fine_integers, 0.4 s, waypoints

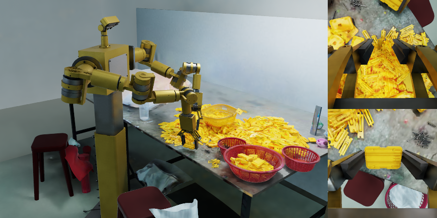R 514 -53 30, 4 24 -97, 98 -21 -1, 72. L 494 75 89, 4 -32 -95, -95 -31 7, 41. Camera 940 -1675 873, -32 88 -34, 94 34 0
51444,-5307,2965,-23089,-18590,-2818,7196,49450,7547,8921,23420,-16801,3188,4058

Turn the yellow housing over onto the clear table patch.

51480,-5183,2108,-23126,-18626,-2701,6497,49722,7464,8035,23541,-17594,3293,3583
